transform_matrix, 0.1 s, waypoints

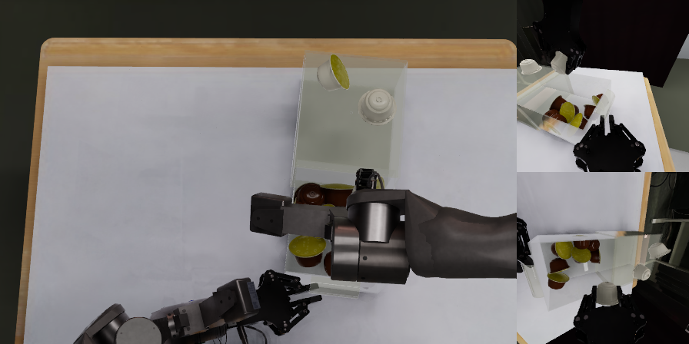R 388 -138 157, 46 -10 -88, 88 -8 46, 39. L 266 -73 74, 26 -93 -26, -96 -27 0, 9. Camera 98 4 1235, 29 0 -96, 0 -100 0
right matrix: 0.113 0.882 0.457 0.388 0.992 -0.077 -0.098 -0.138 -0.051 0.465 -0.884 0.157; gripper: 0.039
left matrix: 0.067 -0.963 0.259 0.266 -0.254 -0.268 -0.929 -0.073 0.965 -0.004 -0.263 0.074; gripper: 0.009

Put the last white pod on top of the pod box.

right matrix: 0.110 0.880 0.462 0.416 0.993 -0.074 -0.094 -0.130 -0.049 0.469 -0.882 0.161; gripper: 0.000
left matrix: 0.069 -0.964 0.256 0.267 -0.253 -0.265 -0.930 -0.073 0.965 -0.001 -0.263 0.074; gripper: 0.000
